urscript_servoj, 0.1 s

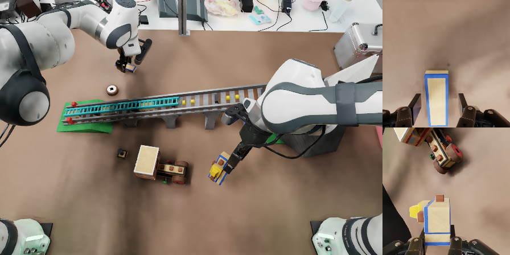R joints 83 -9 -37 -147 41 130 -32, 203 -145 176, -44 37 -81, 61 -54 -58, 32. L joints -21 63 -4 -57 21 118 77, 731 274 21, 7 23 -97, -94 35 1, 57. Camera -1 -5 847, 45 -3 -89, 0 -100 3
servoj([1.4557, -0.1552, -0.6447, -2.5710, 0.7114, 2.2658, -0.5558]) # right
rq_move(163) # right
servoj([-0.3705, 1.0945, -0.0782, -1.0019, 0.3579, 2.0509, 1.3521]) # left
rq_move(91) # left

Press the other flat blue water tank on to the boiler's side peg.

rq_move(254) # right
servoj([-0.3754, 1.0992, -0.0667, -1.0075, 0.3749, 2.0723, 1.3385]) # left
rq_move(207) # left
